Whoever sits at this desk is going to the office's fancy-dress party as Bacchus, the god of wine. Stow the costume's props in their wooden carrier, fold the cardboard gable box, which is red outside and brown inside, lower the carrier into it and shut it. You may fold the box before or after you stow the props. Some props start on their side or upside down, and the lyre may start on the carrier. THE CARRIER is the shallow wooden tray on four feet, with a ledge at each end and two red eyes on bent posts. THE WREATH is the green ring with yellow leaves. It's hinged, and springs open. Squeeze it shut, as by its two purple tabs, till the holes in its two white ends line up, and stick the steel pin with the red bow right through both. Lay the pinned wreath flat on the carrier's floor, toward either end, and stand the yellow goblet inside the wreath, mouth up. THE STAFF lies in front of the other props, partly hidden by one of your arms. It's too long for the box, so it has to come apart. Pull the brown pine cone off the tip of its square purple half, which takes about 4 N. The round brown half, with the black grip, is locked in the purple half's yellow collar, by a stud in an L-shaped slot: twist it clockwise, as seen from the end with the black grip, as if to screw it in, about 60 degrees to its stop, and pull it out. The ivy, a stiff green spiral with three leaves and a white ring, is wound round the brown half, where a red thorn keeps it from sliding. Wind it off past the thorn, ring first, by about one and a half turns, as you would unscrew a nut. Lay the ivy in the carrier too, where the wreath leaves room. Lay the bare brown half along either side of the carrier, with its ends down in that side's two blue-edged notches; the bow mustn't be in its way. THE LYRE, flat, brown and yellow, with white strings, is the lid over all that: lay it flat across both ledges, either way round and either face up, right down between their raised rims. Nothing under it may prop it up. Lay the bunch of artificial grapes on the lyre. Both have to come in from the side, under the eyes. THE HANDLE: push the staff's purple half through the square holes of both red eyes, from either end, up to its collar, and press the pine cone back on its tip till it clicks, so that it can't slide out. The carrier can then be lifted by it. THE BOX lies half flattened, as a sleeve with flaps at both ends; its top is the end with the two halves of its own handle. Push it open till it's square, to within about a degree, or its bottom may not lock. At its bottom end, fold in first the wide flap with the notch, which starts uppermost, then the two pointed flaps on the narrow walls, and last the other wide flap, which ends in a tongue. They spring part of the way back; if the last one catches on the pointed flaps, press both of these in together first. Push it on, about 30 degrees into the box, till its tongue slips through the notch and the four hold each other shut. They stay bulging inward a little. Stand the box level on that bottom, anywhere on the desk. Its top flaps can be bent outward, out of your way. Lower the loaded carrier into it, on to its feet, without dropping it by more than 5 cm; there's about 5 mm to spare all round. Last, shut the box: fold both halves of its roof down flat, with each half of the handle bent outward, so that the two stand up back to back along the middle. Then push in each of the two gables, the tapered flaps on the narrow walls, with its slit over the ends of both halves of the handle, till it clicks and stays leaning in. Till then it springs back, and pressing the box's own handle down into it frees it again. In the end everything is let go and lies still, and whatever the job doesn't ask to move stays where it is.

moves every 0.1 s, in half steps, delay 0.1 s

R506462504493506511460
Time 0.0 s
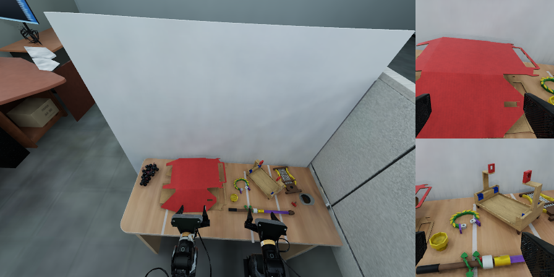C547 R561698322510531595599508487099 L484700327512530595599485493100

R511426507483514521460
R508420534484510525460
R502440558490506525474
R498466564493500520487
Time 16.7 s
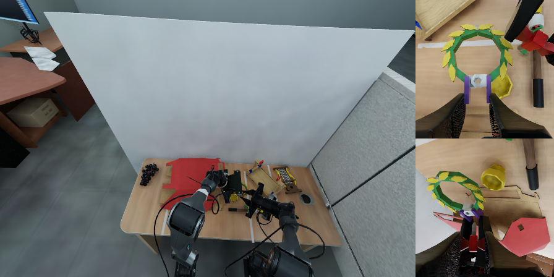C547 R542701344444559558452534419025 L532710355544588518495522403027

R476484532493504518490 L502482496502524498490
R478486530493504517490 L502484496500522498490
R482488527495504514490 L502486498500518498490
R486488523497504512490 L504486498500514498490
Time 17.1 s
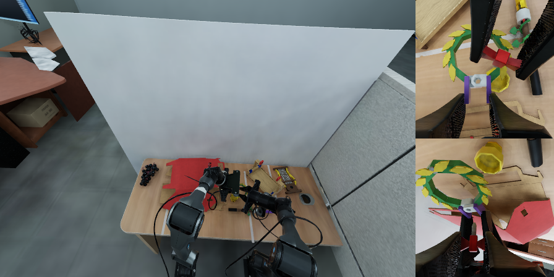C547 R537700347439556556448525418025 L531709354545588514483524404027

R487488521499504510490 L504486498500512498490
R493490518500502506490 L502484496500520498490
R499492516 L498484496500526500490
R503492514 L494484494500532500490
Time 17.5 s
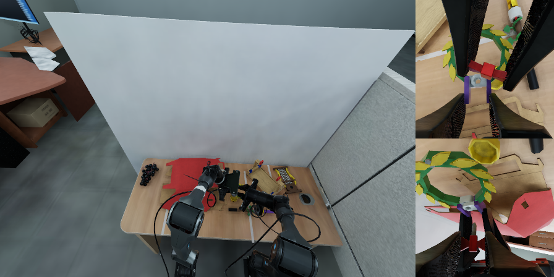C547 R535699348436555554447521418025 L530707354545589510474524406027

R505492512 L498486496500522500490
R505492512 L502488496500512498490
R505494510 L506490498
R502498506 L506492500
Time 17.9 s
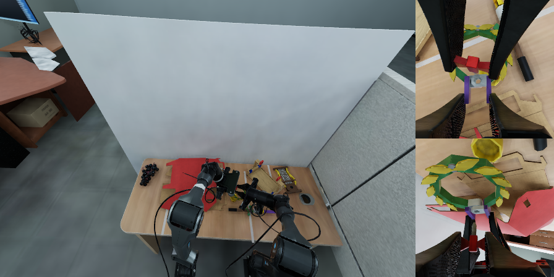C547 R535698349436554555447521418025 L529707354545589506466524409027

R502500504 L506492500
L506492500
R504502502 L506494500
L506494502
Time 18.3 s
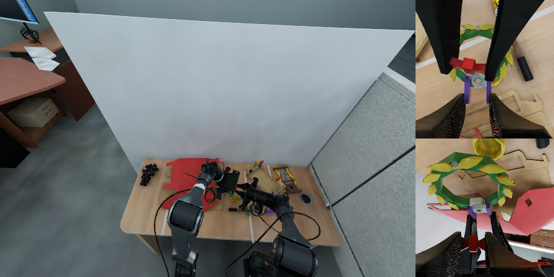C547 R535698349436554555447521418025 L529706354546589506465524409027

L504496500
hold
hold
hold
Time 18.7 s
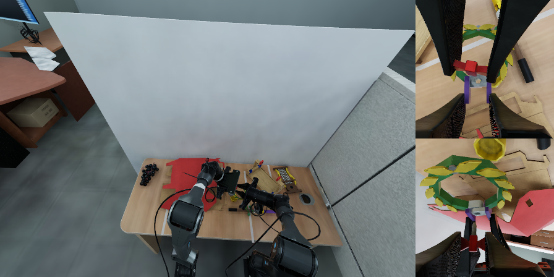C547 R536698350437554556447522418025 L530706354547588506465524409027

hold
R496504502500504502490
R494510502500508504490
R492516503500510506490
R492516497500508506490
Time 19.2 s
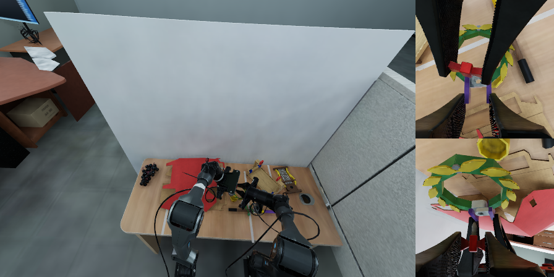C547 R536699351438553558444522420025 L530706354547588506465524409027

R494512494500504504490
R494508494
R496506494
R495506492
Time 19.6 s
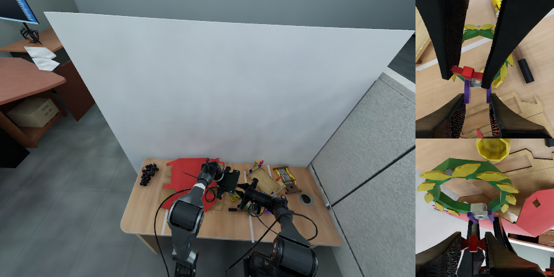C547 R535699351439551560442523422025 L530706354547588506465524409027

R495506492
R496506494
R496502496
hold
